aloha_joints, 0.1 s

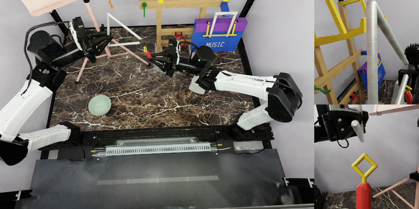R joints 53 84 53 42 -28 7, 228 3 341, 20 97 16, 98 -19 -6, 12. L joints -28 60 60 9 39 4, 248 145 437, 38 -92 12, -91 -39 -16, 8. Camera -189 -3 878, 38 -1 -92, -4 -100 -1
[-0.490, 1.055, 1.049, 0.160, 0.674, 0.067, 0.09, 0.929, 1.468, 0.919, 0.731, -0.481, 0.121, 0.13]

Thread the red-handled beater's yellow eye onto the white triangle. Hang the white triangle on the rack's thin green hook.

[-0.490, 1.055, 1.049, 0.160, 0.674, 0.067, 0.00, 0.930, 1.466, 0.960, 0.816, -0.496, 0.133, 0.00]
